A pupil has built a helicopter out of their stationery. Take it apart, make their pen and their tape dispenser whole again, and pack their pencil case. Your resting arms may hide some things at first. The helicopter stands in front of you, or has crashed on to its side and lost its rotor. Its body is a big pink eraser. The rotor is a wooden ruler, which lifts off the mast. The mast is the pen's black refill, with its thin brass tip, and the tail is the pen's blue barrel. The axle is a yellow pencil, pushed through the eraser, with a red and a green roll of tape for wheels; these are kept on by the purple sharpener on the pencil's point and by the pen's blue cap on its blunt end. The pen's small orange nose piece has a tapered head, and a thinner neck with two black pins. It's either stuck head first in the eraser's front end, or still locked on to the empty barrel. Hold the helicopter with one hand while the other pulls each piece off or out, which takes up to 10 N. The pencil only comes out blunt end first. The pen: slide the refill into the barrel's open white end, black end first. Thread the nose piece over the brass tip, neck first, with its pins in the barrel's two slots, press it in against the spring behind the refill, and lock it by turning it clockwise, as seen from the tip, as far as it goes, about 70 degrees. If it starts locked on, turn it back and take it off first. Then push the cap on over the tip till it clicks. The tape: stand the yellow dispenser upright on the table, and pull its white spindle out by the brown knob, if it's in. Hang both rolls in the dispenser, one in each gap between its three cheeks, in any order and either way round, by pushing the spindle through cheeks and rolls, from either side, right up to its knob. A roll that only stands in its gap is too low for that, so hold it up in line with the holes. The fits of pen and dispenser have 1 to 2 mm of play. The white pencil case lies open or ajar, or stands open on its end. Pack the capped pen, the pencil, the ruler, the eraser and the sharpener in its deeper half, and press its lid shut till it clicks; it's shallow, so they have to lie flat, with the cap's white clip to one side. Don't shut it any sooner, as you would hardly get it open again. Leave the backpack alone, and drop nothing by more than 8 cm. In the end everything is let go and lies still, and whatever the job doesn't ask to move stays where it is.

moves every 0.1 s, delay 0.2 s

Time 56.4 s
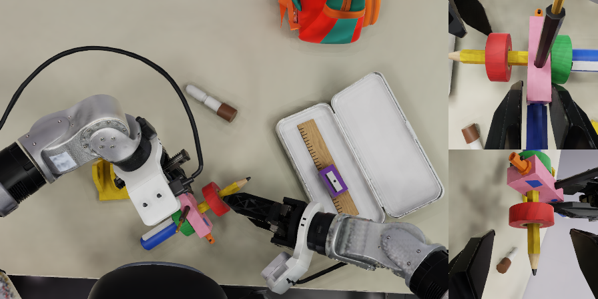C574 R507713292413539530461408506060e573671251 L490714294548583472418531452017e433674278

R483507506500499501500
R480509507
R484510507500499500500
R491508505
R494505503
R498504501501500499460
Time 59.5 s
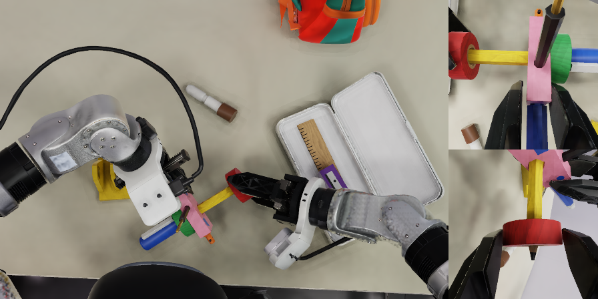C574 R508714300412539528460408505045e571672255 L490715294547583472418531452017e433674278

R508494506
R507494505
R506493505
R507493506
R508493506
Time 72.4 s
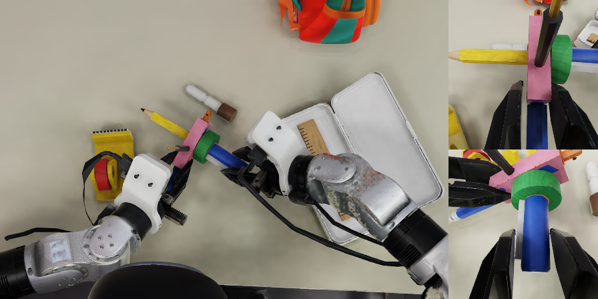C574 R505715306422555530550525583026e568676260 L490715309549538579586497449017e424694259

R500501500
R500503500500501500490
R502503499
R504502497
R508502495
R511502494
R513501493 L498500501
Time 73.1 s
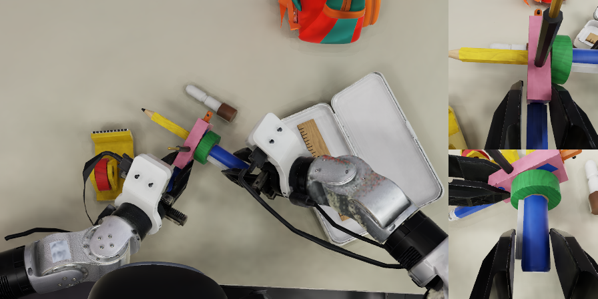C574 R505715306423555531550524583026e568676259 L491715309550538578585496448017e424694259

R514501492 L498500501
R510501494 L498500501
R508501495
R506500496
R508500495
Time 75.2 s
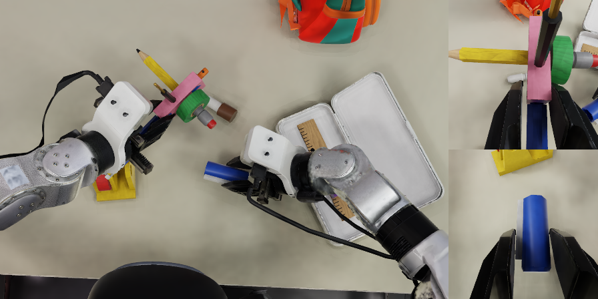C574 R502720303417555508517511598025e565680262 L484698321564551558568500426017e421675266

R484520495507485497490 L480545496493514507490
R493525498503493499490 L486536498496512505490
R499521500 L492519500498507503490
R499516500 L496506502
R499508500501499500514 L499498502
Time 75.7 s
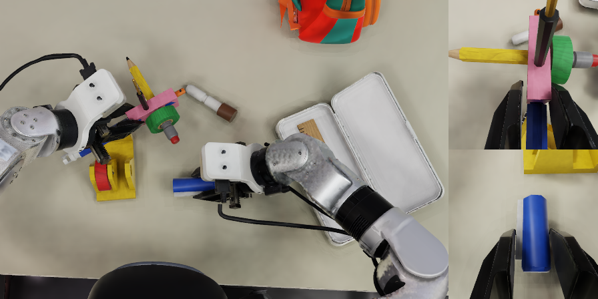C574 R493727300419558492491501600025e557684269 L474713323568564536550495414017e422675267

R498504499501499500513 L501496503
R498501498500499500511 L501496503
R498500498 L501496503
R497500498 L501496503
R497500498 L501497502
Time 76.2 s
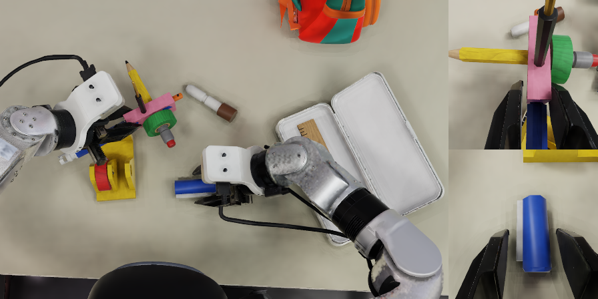C574 R493730301419559493491500600037e555686269 L473714322567565535549495413017e422675267

R498500499 L501498501
hold
hold
hold
hold
R505487502
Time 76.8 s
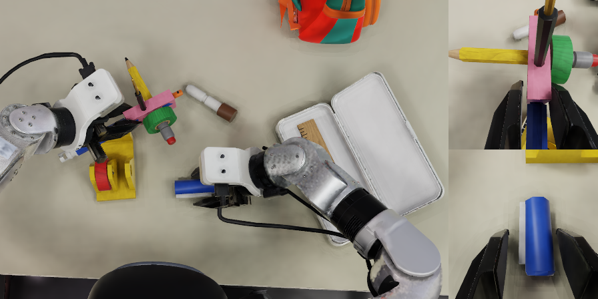C574 R493730300419559492490501600037e556686269 L473714323568565535549496413017e422675267

R511474503499501500500
R508471506490511503524
R500475509482520507524
R492481513476527508514
R491483517475529508500
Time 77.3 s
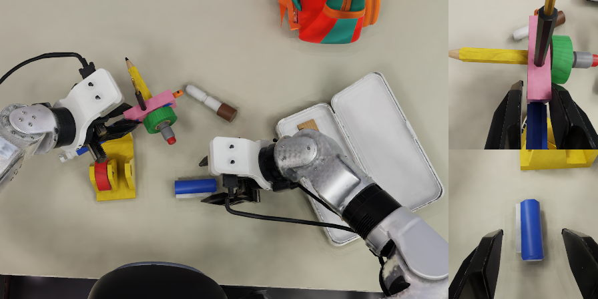C574 R495724302419558494497506600052e558682269 L473714323568565535549496413017e422675267

R490485518473530508500
R489485519474530509500
R490484519474530509500
R491483519474530509500
R495483518473529509500
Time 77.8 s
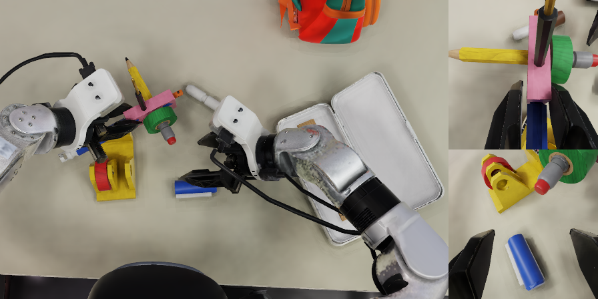C574 R491718309414549512535541584060e556683270 L473714323568565535549496413017e422675267

R498482517473529509500
R500483515476526508500e493515497
R500484512479523508500e492518496
R494491511487515506500
R490498511493509504500
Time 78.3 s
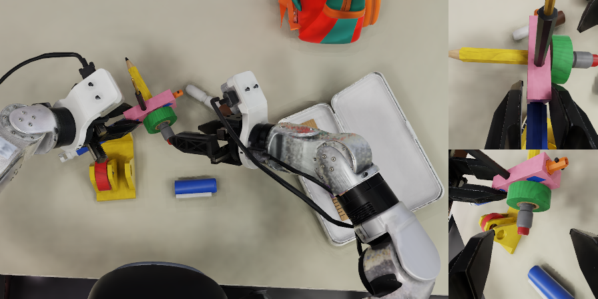C574 R489712316417547530556570544060e554686270 L473714323568565535549496413017e422675267

R490502506497503502500
R496500504e493505501
Re497504500
hold
R503501501
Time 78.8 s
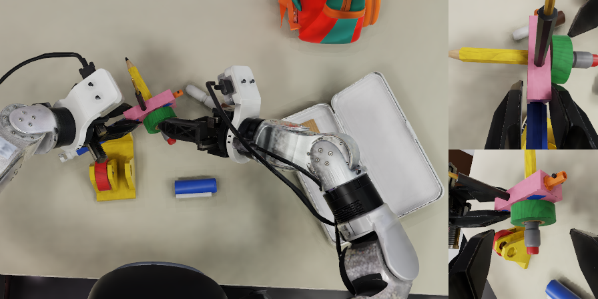C574 R486711319418546534557576531060e550690271 L473714323568565535549496413017e422675267

R502501501
hold
hold
hold
hold
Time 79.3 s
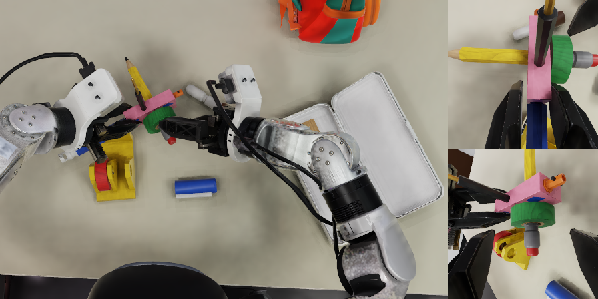C574 R486711319419547535557576531060e549691271 L473714323568565535549496413017e422675267

R492505503
R484511506499500502500
R481513507
R483511507500500502500
R489507505e484507502
R492505504e486507501
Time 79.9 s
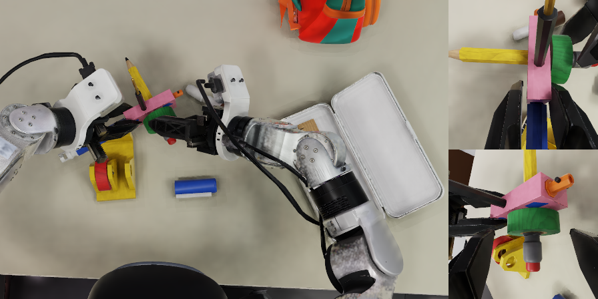C574 R482715321417545534555578530060e545692272 L473714323568565535549496413017e422675267

R497500503501500500460
R500501502500500499460
R498500499500500500460
R498500499500500500460
R498500499501499499460
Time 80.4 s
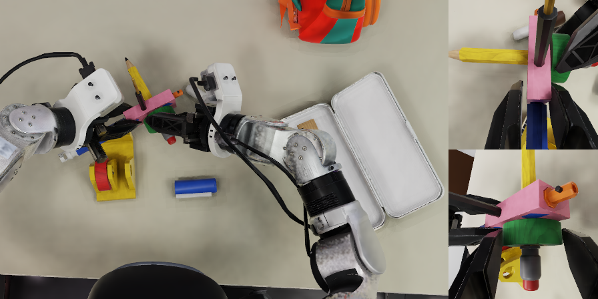C574 R480716322417544534554578530045e541693273 L473714323568565535549496413017e422675267

R498500499501499499460
R498500499
hold
hold
hold
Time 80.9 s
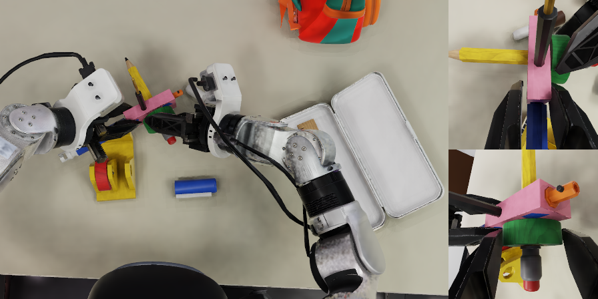C574 R480716322417544534555578530045e541693273 L473714323568565535549496413017e422675267

R499499499
R500497499
R501497497
R502498495
R504497492
R506498489
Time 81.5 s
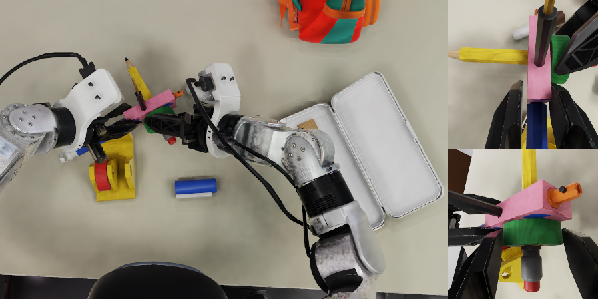C574 R480716322418546535556577531045e541694272 L473714323568565535549496413017e422675268

R507498486e504513488
R508498484e504514486 L497500503
R510499482 L495501504501498501490
R509500483 L496500502
R508498487 L502499498
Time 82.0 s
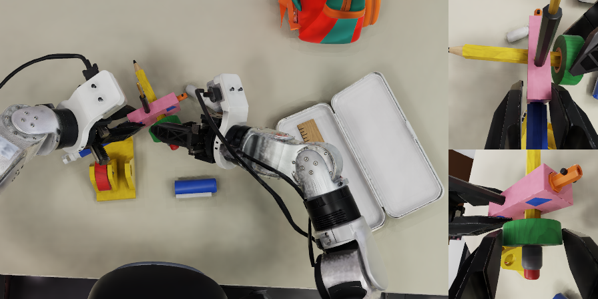C574 R482716318418545535555577531045e543698268 L474713323568564534549495413017e422675268

R505498491 L502500498
R504499492
R504499492e497508493
R505499491e496509491
R507499492
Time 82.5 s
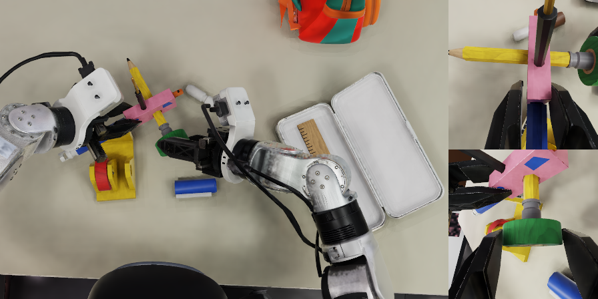C574 R485716313418545535556577532045e545700265 L473713323568564535549495413017e422675268

R507500492
R504500494
R502499497
R501499498
R501500498
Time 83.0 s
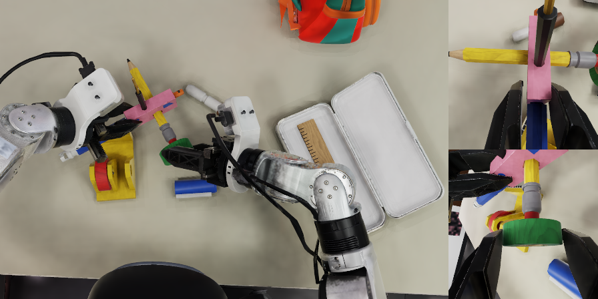C574 R486716310418545535556577532045e545703262 L473713323568564535549495413017e422675268

R501500498
R501500498
hold
hold
hold
hold
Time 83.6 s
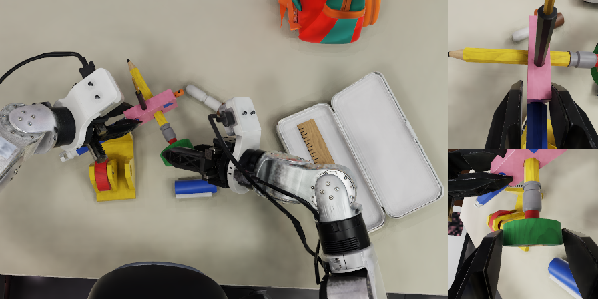C574 R486716310417545534555577531045e545703262 L473713323568564535549495413017e422675267

hold
R502493494504496499490 L484501515510499505490
R504486488509492498490 L468501531519498509490
R498476487517483496490 L459501539524498511490
R489469490523476495490 L459502537523498511490
R479479494528472493490 L475501522514499507490
R474493495528472492490 L488501510507500504490
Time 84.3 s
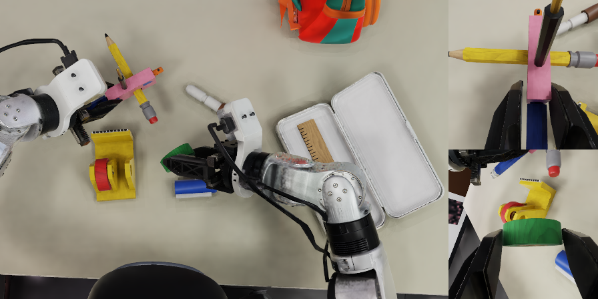C574 R486709307414542529551571548045e547700263 L464713333563561549550516415017e422676267

R472505498529473491490 L496501502
R473507501530473492490 L498501500
R475509502530472492490
R477510503530472493490
R480510504528475494490
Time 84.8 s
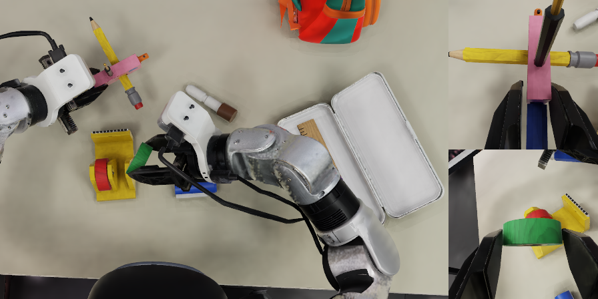C574 R474705304410543506524538589045e544691273 L460713337560559554549526417017e422677268

R482510503525477495490
R489513505519485496490
R493516505513490497490
R497511505508496498490
R499505505505499499490
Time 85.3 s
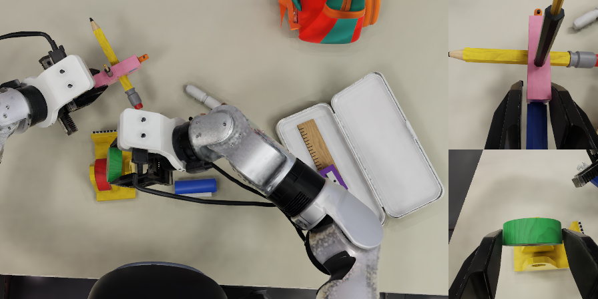C574 R466709304414550491493506600045e539686278 L460714337560559554549526417017e422677268

R500501505503501500490
R500499505
R500499506
R500499506
R500498505
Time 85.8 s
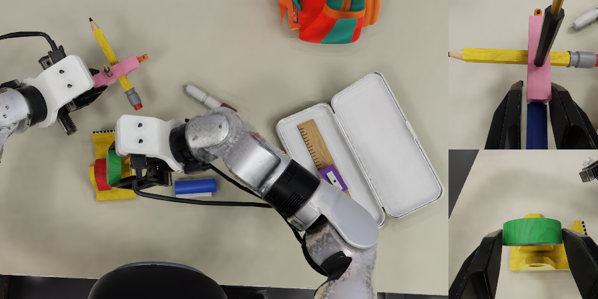C574 R466712304414551490490503599045e538686278 L460714337560559554549526417017e422677268

R499498503
R499498501
hold
hold
hold
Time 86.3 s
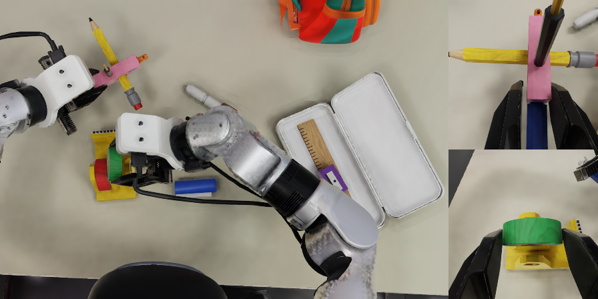C574 R466712305414551492491501600045e538687278 L460714337560559554549526417017e422677267

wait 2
R501502501
R502505501501500499490
R503506502
R504507501
R505508500
R506508500
R506507500
R505507500
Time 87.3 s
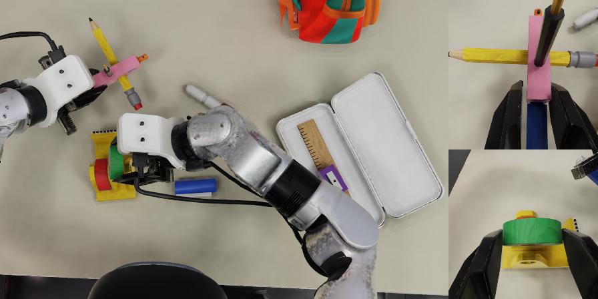C574 R467713305414551493491499600045e538687278 L460714337560559554549526417017e422677267

R504508500
R503509500499500498490
R501511499499500495490
R500512499500500491490
R499515499500500488490
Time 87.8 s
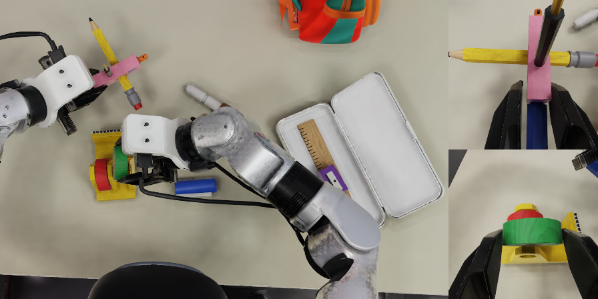C574 R468714306415552493491499600045e538687277 L460714337560559554549526417017e422677267

R499516500501501486490
R500519499500501486490
R501519500500501488490
R502517500500501490490
R502515501500501493490
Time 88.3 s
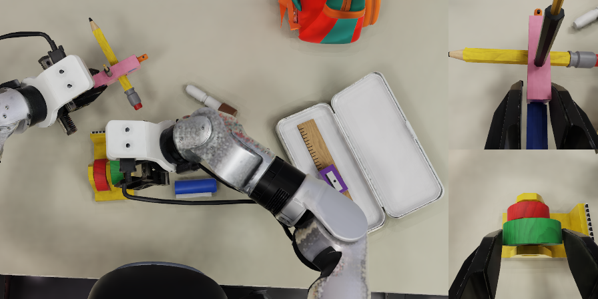C574 R466719305424565492490500600045e534685279 L460714337560559554549526417017e422677267

R502513501500501495490
R502512501500501497490
R502508501
R502508500
R502509499
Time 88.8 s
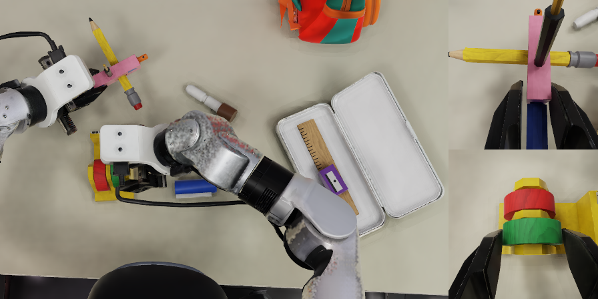C574 R466723305429570493491500600045e532685280 L460714337560559554549526417017e422677267

R502508499500500499522
R502506499500500499522
R501505499500500499519
R502505499
R502504499
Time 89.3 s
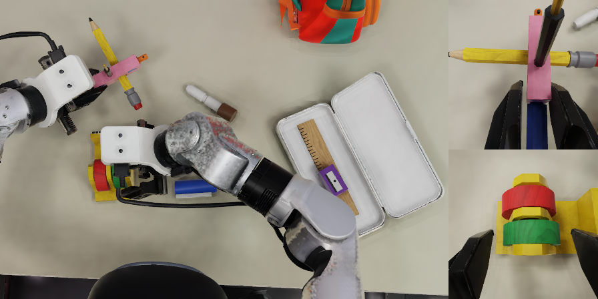C574 R466725305429570494491500600064e531685279 L460714337560559554549526417017e422677267

R502504499
R501503499
R501502500
hold
hold
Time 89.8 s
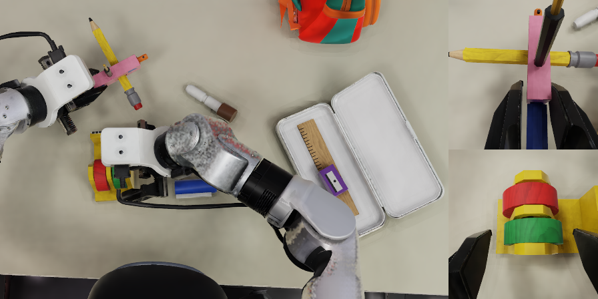C574 R466725305430571494491500600065e532685279 L460714337560559554549526417017e422677267

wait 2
R506487501
R511474501499501501500
R521466501498512507500
R525465499498523514500
R532467498498530517500 L512499495499497497490
R533467497498531518500 L523498489498494495490
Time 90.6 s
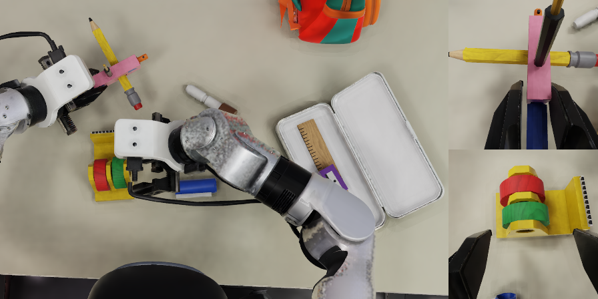C574 R473720307428569500501500600065e538685278 L460714337560559554549526417017e422677267

R536467502499532519466 L530496485497493493490
R538469506500532519466 L530494486498493492490
R526481519501532519478 L519495492499496495490
R514493529501532518495e490530475 L510497496499498497490
R500503533500529516500 L503497500
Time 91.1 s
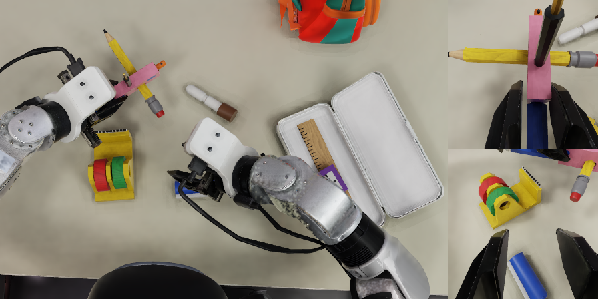C574 R489710307422550537548509587035e553695264 L468714332559557558557522421017e421677266

R496509533500527513500 L503497500
R492512527500518507500 L503497500
R488512521501510504500 L503496500
R491509511501503500500 L502497500
R494503504 L501498500
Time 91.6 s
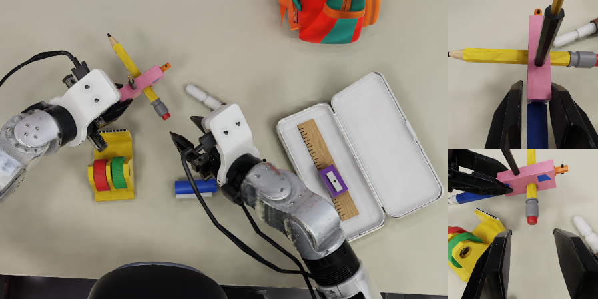C574 R488712319433535565573523564032e545706257 L469713332558557558558520421017e421678266

R496499499
R496498498
R496499498
R496499497
R497499498
R498498498
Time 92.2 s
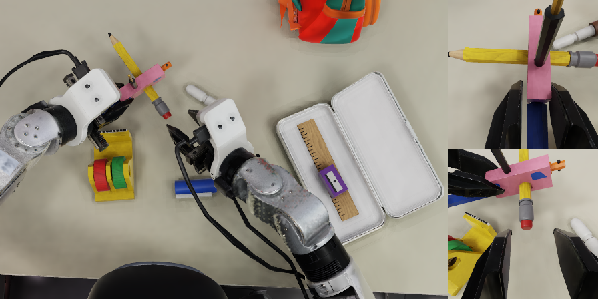C574 R487714322434535567575522562032e543706258 L470713332559556558558520421017e421677266

R498498499
hold
hold
hold
hold
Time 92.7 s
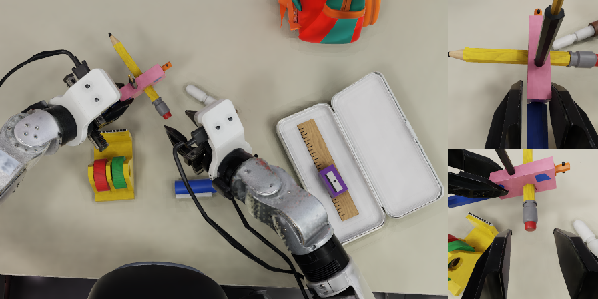C574 R486714322434534566574522563032e542706258 L470713332559556558558520421017e421677266

R494504506499500500500
R487508512498500501500
R486510515
R489510513
R493508509
R496506506
R498503503
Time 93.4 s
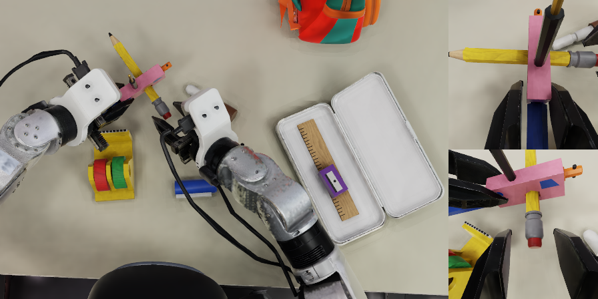C574 R482716326433535566574524563032e538705261 L470713332559556558558520421017e421677266

R499501502499500500500
R500500502500500500468
R500500501500500500468
R500501501500500500481
R500500500500500500485
